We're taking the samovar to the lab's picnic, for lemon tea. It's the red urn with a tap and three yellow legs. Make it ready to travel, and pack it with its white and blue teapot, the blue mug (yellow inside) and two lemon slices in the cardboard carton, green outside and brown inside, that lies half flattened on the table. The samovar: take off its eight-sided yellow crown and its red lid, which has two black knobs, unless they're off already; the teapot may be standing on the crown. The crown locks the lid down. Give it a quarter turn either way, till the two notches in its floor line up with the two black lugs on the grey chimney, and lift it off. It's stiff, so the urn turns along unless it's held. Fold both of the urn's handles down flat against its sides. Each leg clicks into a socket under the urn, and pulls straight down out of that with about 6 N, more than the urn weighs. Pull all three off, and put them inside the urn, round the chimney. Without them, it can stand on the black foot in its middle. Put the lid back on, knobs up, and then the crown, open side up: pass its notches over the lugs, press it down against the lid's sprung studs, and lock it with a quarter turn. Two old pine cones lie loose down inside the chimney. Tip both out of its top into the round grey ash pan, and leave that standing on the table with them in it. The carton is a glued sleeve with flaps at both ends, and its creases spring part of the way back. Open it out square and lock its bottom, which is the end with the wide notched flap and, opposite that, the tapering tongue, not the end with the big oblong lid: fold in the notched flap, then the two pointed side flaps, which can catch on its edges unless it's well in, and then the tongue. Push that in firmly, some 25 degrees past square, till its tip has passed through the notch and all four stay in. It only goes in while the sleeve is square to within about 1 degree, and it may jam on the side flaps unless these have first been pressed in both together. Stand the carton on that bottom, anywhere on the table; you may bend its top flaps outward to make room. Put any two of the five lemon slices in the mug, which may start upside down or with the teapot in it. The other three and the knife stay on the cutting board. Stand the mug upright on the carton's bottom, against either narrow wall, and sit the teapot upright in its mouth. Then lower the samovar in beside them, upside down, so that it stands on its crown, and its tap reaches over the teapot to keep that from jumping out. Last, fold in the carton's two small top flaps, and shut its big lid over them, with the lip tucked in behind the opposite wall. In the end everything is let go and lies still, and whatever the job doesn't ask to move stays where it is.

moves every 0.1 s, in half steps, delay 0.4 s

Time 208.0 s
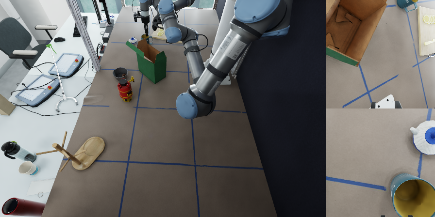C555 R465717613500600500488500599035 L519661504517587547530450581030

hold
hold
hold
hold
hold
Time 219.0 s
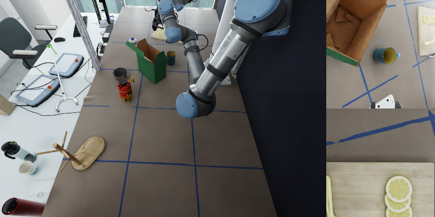C555 R500722671500600500404500528075 L519661504517587547530450581030

R500502506
hold
hold
hold
hold
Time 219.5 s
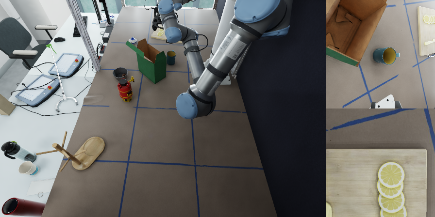C555 R498722678500600500404500528075 L519661504517587547530450581030

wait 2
R497516484 L497508524
R493532470500498500500 L494518550
R488560446 L490536598
R483584425 L486550639
R481598419 L483560671
R483606417 L482566689
R485592435 L482570699
R490578454 L482572705
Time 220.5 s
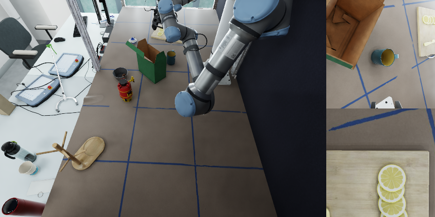C555 R498726675500600500404500528075 L518663509517587547530450581030

R495564472 L486566689
R497552484 L487560673
R500536490 L490548635
R500524494 L492536602
R500514496 L495524566
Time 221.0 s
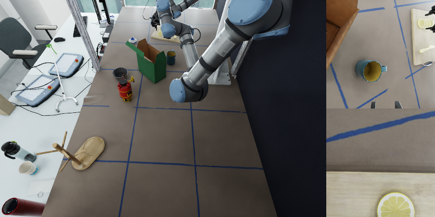C555 R495740665500600500404500527075 L515672536517587547530450581030

R500508496 L498514540
R498504498500500500460 L499508522
R498502498500500500460 L500504512
R498500498500500500460 L500502506
hold
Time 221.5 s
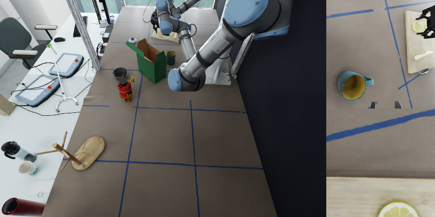C555 R495745664500600500404500527075 L513679556517587547530450581030

R500500498500500500460
R500500500500500500460
R500500500500500500460
R500500500502500500460
hold
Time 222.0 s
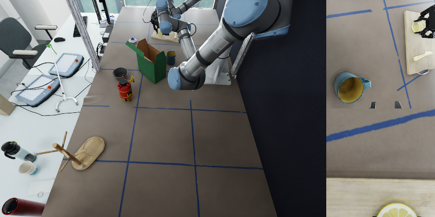C555 R495745664500600500404500527058 L513680558517587547530450581030

hold
hold
hold
hold
hold
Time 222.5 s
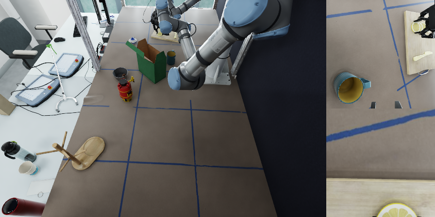C555 R495746663500600500404500527058 L513680558517587547530450581030

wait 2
R500476500
R500452500
R507416478490500502490
R514388455482502505490
R528382403466504511490
R540384356453504516490
R551390320443506520490
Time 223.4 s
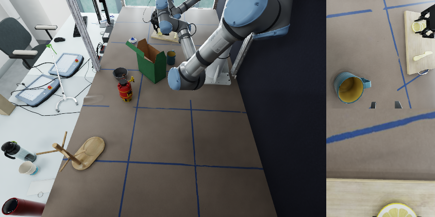C555 R495743663500600501404500527058 L513680558517587547530450581030

R558396297435506523490
R563400285431504523490
R565400281429504523490
R567400279427504523490
R567398279427504521490
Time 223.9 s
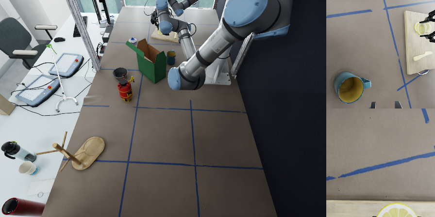C555 R499727647493598483404499529058 L513680558517587547530450581030

R567398279427504521490
R567396279427504521490
R565398277427504521490
R563398275427504521490
R544430302441504516490
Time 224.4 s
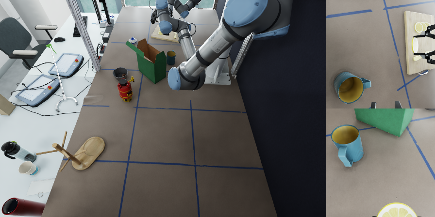C555 R508713614481584450405497531058 L513680558517587547530450581030

R527460327454504512490
R509488370470502505490
R496510400482502503490
R493514436490500500490
R492512462
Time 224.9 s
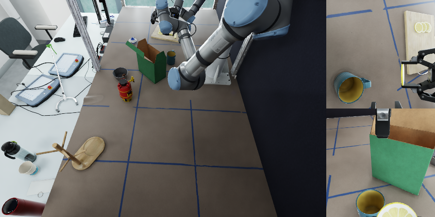C555 R517699581472558424406498533058 L513680558517587547530450581030

R495508480
R498506490
R498504496
hold
hold
